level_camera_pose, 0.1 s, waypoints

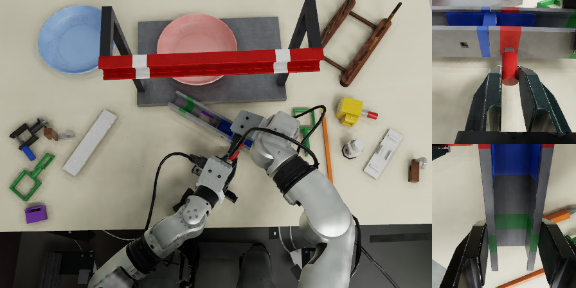R 115 782 207, -1 100 3, 53 -1 85, 38. L 32 792 197, 49 36 79, 86 -3 -52, 13. Camera 830, 0 96 28, 100 0 0
R529695302499600503553499585038 L508698299549536579586497448013

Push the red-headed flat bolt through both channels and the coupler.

R529695302499600503553498585000 L509698301549536579585498448000
